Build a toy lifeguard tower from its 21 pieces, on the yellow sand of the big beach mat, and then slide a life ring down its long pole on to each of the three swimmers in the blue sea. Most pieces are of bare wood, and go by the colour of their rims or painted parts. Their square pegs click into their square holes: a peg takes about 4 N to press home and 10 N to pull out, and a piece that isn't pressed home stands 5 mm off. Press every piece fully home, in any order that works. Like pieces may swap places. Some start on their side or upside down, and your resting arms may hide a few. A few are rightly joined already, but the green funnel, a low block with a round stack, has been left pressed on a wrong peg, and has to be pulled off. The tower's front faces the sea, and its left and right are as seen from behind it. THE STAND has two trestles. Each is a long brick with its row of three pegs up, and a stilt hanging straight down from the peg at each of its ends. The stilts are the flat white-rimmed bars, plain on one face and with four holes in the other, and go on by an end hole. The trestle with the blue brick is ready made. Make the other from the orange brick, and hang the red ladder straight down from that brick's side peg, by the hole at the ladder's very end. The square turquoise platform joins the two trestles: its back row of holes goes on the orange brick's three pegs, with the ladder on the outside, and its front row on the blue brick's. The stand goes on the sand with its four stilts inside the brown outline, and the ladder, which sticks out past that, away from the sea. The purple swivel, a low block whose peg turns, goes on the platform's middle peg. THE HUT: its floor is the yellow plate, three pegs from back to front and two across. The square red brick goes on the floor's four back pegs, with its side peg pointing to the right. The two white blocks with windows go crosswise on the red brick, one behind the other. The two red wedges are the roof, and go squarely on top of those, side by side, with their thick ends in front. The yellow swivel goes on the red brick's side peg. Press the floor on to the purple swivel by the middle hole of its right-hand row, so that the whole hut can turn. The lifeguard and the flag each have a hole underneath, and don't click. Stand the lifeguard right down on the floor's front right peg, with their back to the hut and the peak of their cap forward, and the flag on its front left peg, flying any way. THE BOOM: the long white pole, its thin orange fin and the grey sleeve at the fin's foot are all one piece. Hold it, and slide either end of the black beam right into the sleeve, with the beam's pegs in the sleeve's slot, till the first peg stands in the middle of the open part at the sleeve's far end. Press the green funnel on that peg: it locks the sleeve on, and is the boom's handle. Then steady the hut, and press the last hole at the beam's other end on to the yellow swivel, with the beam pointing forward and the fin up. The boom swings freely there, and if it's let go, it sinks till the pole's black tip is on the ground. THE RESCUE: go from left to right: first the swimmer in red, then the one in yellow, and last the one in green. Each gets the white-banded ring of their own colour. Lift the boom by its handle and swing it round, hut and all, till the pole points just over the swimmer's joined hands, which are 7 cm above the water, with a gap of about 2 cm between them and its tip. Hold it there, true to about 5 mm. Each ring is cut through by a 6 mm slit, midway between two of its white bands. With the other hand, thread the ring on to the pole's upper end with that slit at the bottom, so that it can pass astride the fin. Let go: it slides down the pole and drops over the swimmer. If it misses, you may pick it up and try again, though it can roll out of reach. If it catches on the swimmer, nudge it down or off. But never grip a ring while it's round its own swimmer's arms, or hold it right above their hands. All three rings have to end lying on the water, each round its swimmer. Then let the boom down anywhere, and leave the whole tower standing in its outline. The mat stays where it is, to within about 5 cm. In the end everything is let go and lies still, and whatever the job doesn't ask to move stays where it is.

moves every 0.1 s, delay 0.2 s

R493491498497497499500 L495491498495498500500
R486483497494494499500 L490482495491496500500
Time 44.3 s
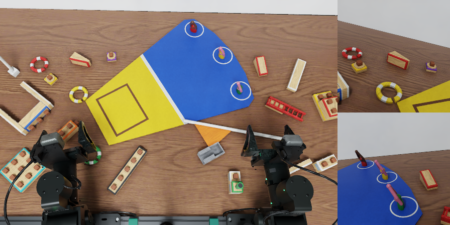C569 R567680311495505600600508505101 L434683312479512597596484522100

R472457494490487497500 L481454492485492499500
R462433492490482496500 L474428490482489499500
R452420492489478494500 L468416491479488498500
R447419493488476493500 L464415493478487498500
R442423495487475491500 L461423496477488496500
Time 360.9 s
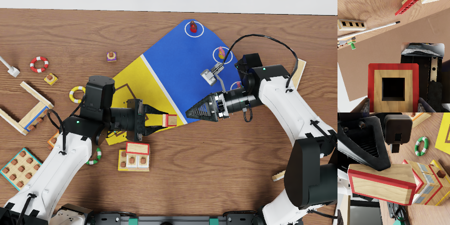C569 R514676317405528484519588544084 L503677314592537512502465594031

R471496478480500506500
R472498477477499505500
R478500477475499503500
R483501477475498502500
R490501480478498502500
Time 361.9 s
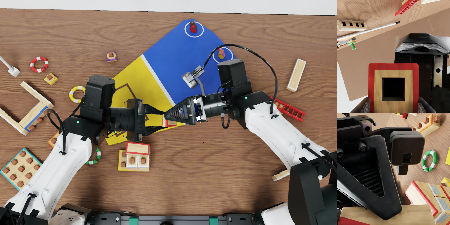C569 R501677316404525488518589541084 L503677315592537512502465594031

R498498483490494505500
R497498484490494505500
R497498484490494505500
R498498484491494505500
R498498483491494505500
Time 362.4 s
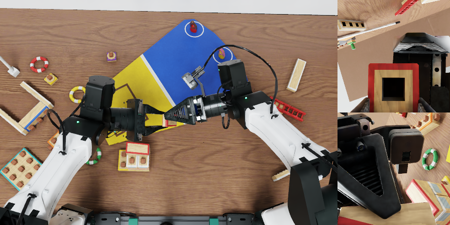C569 R501677316404525488518590540084 L503677315592538512502465594031

R497498483491494505500
R498498483491494505500
R498499483490494505500
R498499483490494505500
R498499483490494505500
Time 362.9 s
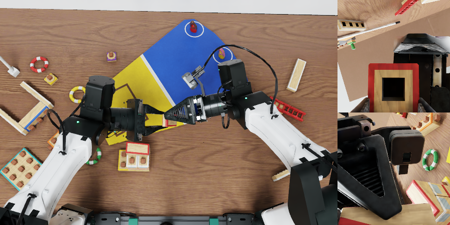C569 R501677316404525489518590540084 L503677315592538512502465594031

R498499483491493505500
R498499483491493505500
R498498483491493505500
R497498484492493505500
R497497484492493505500
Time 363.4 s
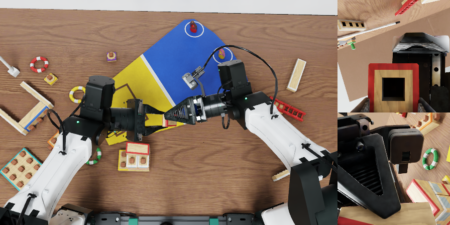C569 R501677316404525488519590539084 L503677315592538512502465594031

R497497485492493505500
R497497485493494505500
R497497486493494506500
R497497486493494505500
R497498484491494505500
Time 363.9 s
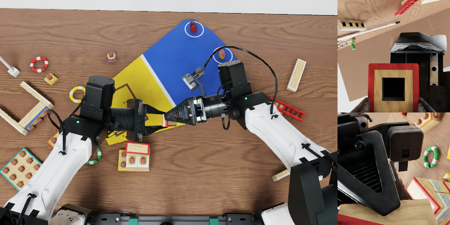C569 R501677316404525488519590538084 L503677315592538512502465594031

R497498484491494505500
R497498484491494505500
R498498483491493505500
R498499483491493505500
R498498483491493505500
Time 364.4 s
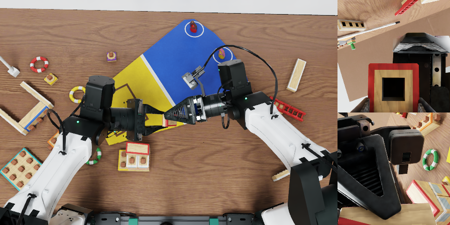C569 R501677316404525489518590539084 L503677315592538512502465594031

R497497484492493505500
R497497484492493505500
R497497485493494505500
R497497486493494505500
R497497485493494505500
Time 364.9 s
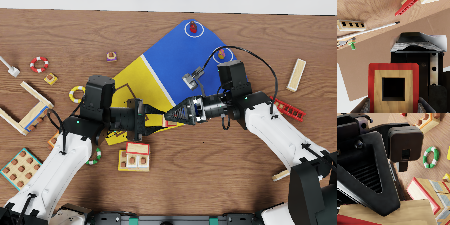C569 R501677316404525488519591538084 L503677315592537512502465594031

R497497485493494505500
R497497485493494505500
R497497485493494505500
R497497485493494505500
R498497486493494505500
R499497489494495505500
R500497492495496504500
R500498493495497503500
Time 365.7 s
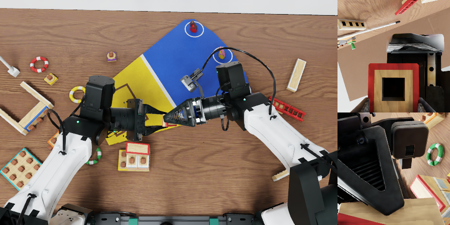C569 R501677314404523486517591537084 L503677315592537512502465594031

R500499494495497503460
R500499494495497503460
R500501495496498502460
R500502496496498501460
R500502496496498501460
